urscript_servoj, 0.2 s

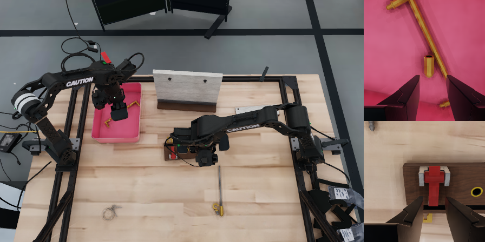R joints -2 121 91 -60 8 -95, 35 -59 54, 13 0 -99, -6 100 -1, 21. L joints 48 97 60 -54 1 -147, 206 262 62, -1 -1 -100, 97 25 -1, 25. Camera -305 10 1041, 41 0 -91, 0 -100 -1
servoj([-0.0315, 2.1175, 1.5913, -1.0447, 0.1336, -1.6599]) # right
rq_move(187) # right
servoj([0.8343, 1.6922, 1.0528, -0.9363, 0.0141, -2.5719]) # left
rq_move(176) # left

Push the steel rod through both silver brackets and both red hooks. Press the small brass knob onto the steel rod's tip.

servoj([-0.0048, 2.1074, 1.6175, -1.0944, 0.1398, -1.4809]) # right
rq_move(188) # right
rq_move(180) # left
